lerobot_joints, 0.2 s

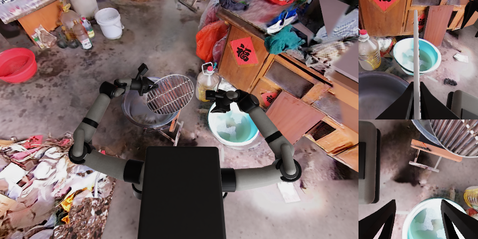R joints -85 82 -52 -120 42 27 -76, 383 -153 625, 10 52 -85, 99 2 13, 53. L joints -74 72 -44 -104 80 37 -54, 468 137 672, 27 -87 -42, -90 -38 20, 7. Camera -190 6 1505, 49 1 -87, 3 -100 1
{"right_j1.pos": -84.7, "right_j2.pos": 81.8, "right_j3.pos": -51.9, "right_j4.pos": -119.8, "right_j5.pos": 42.3, "right_j6.pos": 26.8, "right_j7.pos": -75.5, "right_grip.pos": 59, "left_j1.pos": -74.4, "left_j2.pos": 71.8, "left_j3.pos": -43.6, "left_j4.pos": -103.7, "left_j5.pos": 80.3, "left_j6.pos": 36.6, "left_j7.pos": -53.8, "left_grip.pos": 8}

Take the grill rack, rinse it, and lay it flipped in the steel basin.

{"right_j1.pos": -86.7, "right_j2.pos": 78.1, "right_j3.pos": -51.1, "right_j4.pos": -114.7, "right_j5.pos": 44.0, "right_j6.pos": 26.5, "right_j7.pos": -78.0, "right_grip.pos": 54, "left_j1.pos": -75.1, "left_j2.pos": 70.3, "left_j3.pos": -42.7, "left_j4.pos": -105.2, "left_j5.pos": 76.2, "left_j6.pos": 33.6, "left_j7.pos": -56.6, "left_grip.pos": 0}
